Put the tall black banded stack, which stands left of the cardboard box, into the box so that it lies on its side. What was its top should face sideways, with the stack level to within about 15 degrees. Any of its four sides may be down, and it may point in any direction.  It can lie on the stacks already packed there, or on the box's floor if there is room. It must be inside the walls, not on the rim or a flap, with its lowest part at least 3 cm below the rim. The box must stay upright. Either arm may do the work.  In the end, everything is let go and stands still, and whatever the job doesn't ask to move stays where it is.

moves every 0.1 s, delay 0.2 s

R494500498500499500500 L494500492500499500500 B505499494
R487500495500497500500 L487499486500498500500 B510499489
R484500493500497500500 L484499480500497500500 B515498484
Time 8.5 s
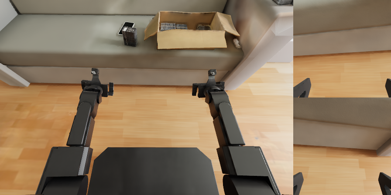C559 R576633352510556582599485498099e581606236 L436630352490553584599516501099e431606234

R480499491501497500500 L479499479500496500500 B518498483
R478501489500496501500 L478495481501496500500 B520498481
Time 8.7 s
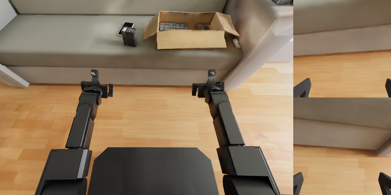C559 R576633352511556582599485498099e581606236 L436630350491553584599516501099e431606232

R479501489500496501500 L477495480501496501500 B520497481
R480500490500496500500 L477496478501495501500 B520497481
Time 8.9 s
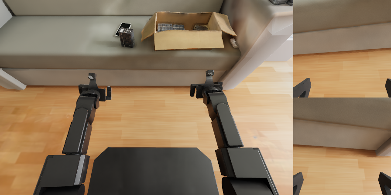C560 R576634347510556582599484498099e582607230 L437631343491553584599516501099e432607225

R479500490500496500500 L478497478500495500500 B521497481
R478500489500496501500 L479497479500496500500 B521497481
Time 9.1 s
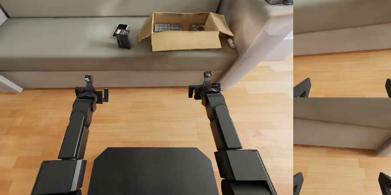C560 R572636343509556582599484500099e580610227 L433634337489553584599516503099e429609219

R479500489500496501500 L477496479501496501500 B521497481
R479500489501496500500 L478496478501496500500 B521498481
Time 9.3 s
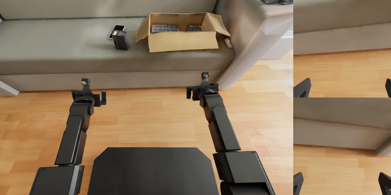C560 R570633343507556582599484502099e580607227 L432631335488553584599516504099e430605217

R480500489501496500500 L479497478500496500500 B520498481
R479501488500496501500 L479496478501496501500 B520498482
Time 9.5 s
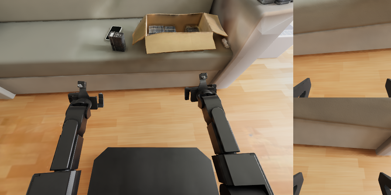C560 R567636343506557582599484504099e579610227 L428633332486553583599516506099e429607214

R479500488500496501500 L479495479501495501500 B520497482
R479499489500496501500 L479496477500495501500 B520497481
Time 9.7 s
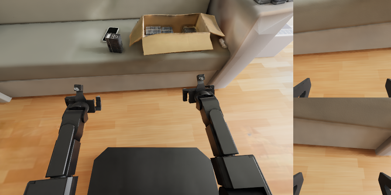C560 R567633341505556582599484505099e580607226 L428630329486553583599516507099e430603211

R479499488500496501500 L480496478500496500500 B520497481
R480499488501496500500 L480496477501496500500 B520497481
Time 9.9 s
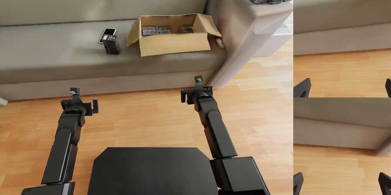C560 R561634340502556583598484508099e578608225 L423631323482553583598516511099e429603205

R480500487500496500500 L479496477501496501500 B520497481
R480501487500496501500 L481496477500496501500 B521497481
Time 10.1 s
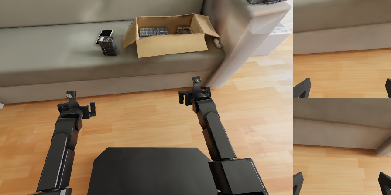C560 R556632336502556583598484509099e573606220 L418629318482553583598515511099e424600201

R480499488501496501500 L480496477500496501500 B521498481
R480499488500496501500 L481495478501496501500 B521498482
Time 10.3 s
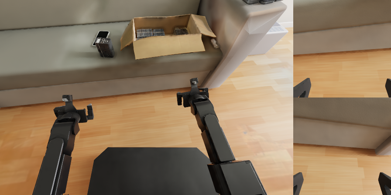C560 R555633337500557582598484511099e576608223 L418631316481554582598515513099e426600199

R480499487500496501500 L481496477500496501500 B521498482
R480498488501497501500 L481496477500496501500 B520497481
